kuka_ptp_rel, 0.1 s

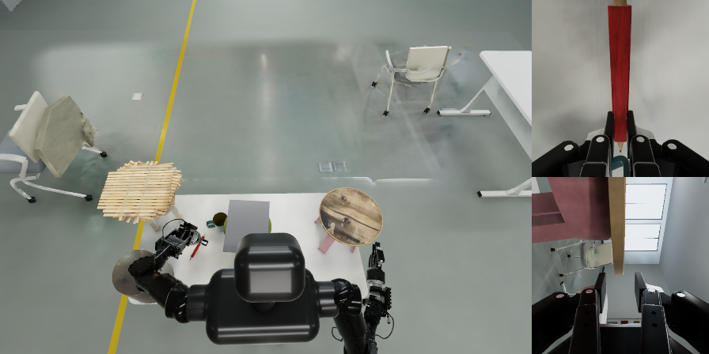R joints -33 -9 113 74 -63 21 37, 251 -527 250, 97 -26 0, 0 0 100, 31. L joints -35 36 -27 -67 115 -43 0, 354 321 58, 19 -8 -98, 42 91 0, 13. Camera -95 5 1431, 52 -3 -85, -2 -100 2

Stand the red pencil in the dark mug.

R: GRIP(32.2)
L: PTP_REL {A1 1.44, A2 1.80, A3 -1.55, A4 -3.70, A5 -1.02, A6 1.58, A7 1.22}
L: GRIP(0.0)
